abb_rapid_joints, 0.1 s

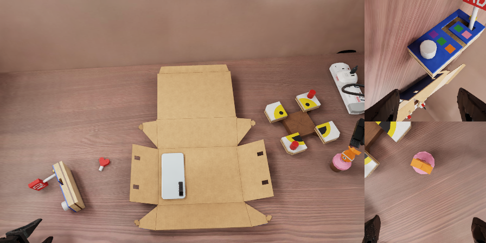R joints -28 94 92 -78 1 -1, 288 -408 217, 14 -11 -98, -50 -87 3, 80. L joints 82 94 47 -65 52 -7, 156 416 97, 74 -34 -57, 67 34 67, 55. Camera 10 55 898, 49 -1 -87, -4 -100 -1
T_ROB_R: MoveAbsJ [-28.4,93.6,91.9,-77.7,0.8,-0.8], vmax, fine, tool0;
T_ROB_R: g_MoveTo 80.4;
T_ROB_L: MoveAbsJ [81.8,94.4,46.8,-65.0,52.1,-6.6], vmax, fine, tool0;
T_ROB_L: g_MoveTo 54.8;

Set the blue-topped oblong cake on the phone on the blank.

T_ROB_R: MoveAbsJ [-28.7,94.2,92.1,-78.3,-0.5,-2.0], vmax, fine, tool0;
T_ROB_R: g_MoveTo 80.0;
T_ROB_L: MoveAbsJ [81.6,93.1,45.8,-63.9,54.3,-6.8], vmax, fine, tool0;
T_ROB_L: g_MoveTo 53.6;
